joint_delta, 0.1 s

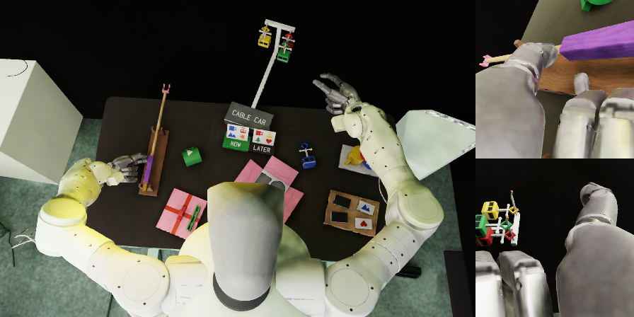R joints 79 -48 5 64 -6 0 -12, 658 -229 274, 45 89 -4, -62 34 70, 95, tips -45 -43 203, -47 -153 202, -15 -76 100, 4 -80 92, 22 -87 79. L joints 83 -62 -38 60 35 27 -27, 450 383 59, 43 -90 -12, -5 11 -99, 32, tips -34 85 195, -34 125 195, -12 79 98, 5 80 91, 25 86 80. Camera 5 4 1310, 34 2 -94, 4 -100 -1

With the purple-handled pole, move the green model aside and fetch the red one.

L533509445512518499520501
